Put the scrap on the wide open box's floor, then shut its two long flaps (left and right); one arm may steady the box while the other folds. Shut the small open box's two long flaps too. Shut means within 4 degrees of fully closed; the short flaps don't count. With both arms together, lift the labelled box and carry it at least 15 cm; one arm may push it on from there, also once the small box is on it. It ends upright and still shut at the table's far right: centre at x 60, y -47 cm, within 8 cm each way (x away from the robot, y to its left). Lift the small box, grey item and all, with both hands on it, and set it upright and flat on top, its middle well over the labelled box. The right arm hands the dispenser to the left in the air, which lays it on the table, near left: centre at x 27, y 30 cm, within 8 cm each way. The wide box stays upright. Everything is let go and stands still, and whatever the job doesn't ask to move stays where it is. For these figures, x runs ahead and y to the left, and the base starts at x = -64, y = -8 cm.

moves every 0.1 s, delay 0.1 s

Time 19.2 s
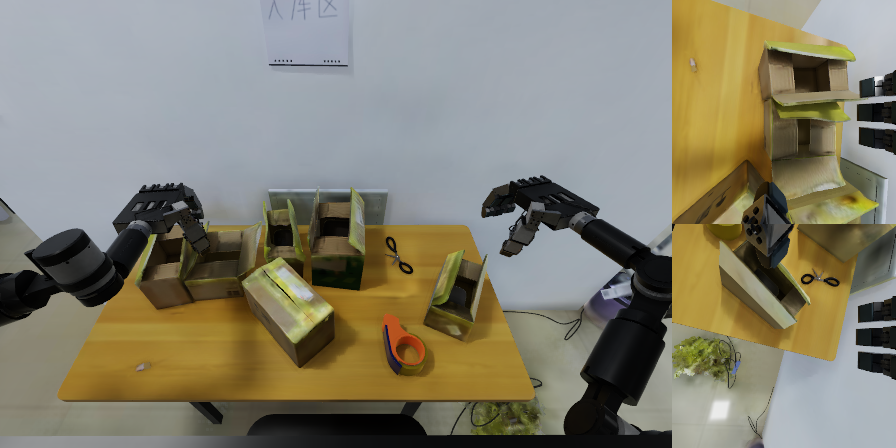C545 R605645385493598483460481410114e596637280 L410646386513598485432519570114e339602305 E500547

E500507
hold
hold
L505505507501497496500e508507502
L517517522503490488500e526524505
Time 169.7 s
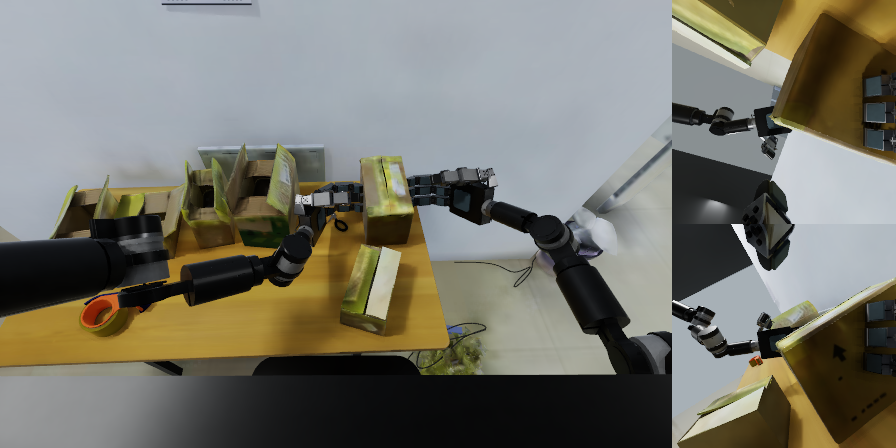C554 R561660398406478473529409472114e624636282 L515667391596477484528583548114e426616305 E500554

R500511499 L503511498
R499506499 L505505497
R499503499 L502503498
L502501499
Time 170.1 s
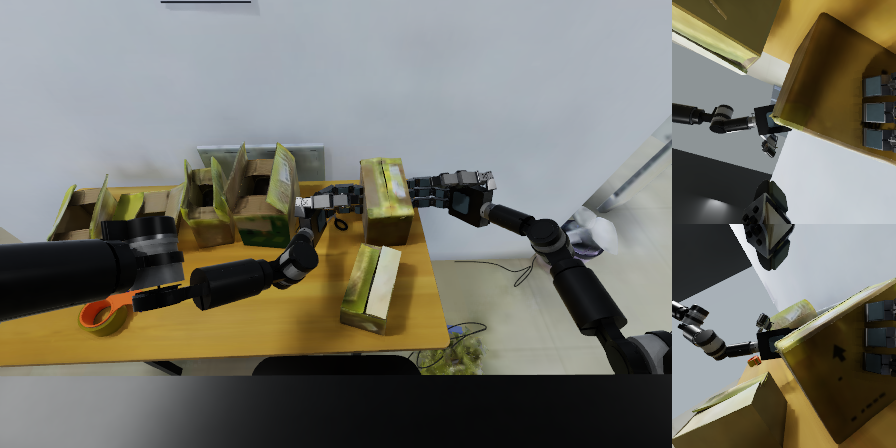C554 R562662398406478474530409472114e624636282 L516668391596476484529583549114e433613303 E500554

R503501500 L498501499
R508501500 L494501498e471514507
R508501500 L491500499e471514506
R508501501 L490500500
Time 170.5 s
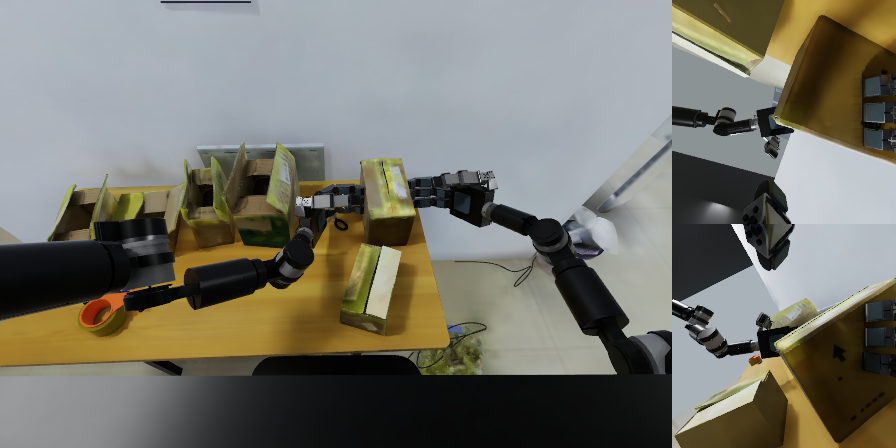C554 R563662398406478473530409472114e624636283 L516668390596477482529582549114e428616304 E500554

R505501501 L494501500
R505500500 L495501499
R506500500 L495501499
R506500501 L493501500
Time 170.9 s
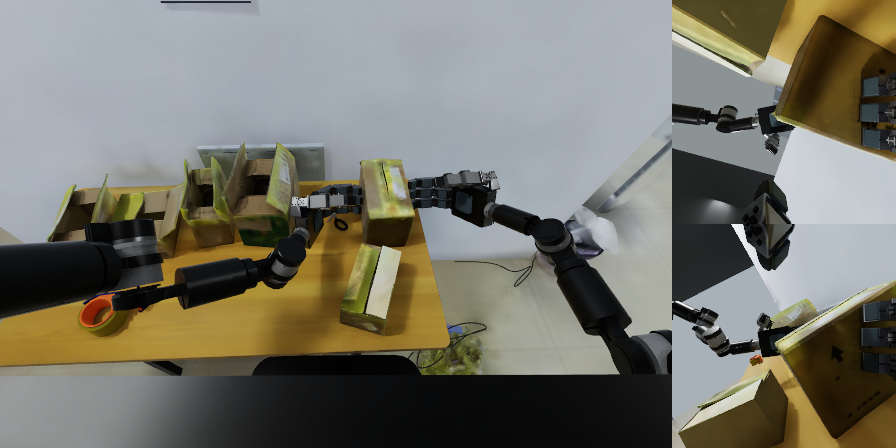C554 R564662398407477472530409472114e625636283 L513668390596476482529582549114e422618305 E500554

R505501501 L494501499
R505501500 L495501500
R505500500 L496501500
R504500501 L496501499
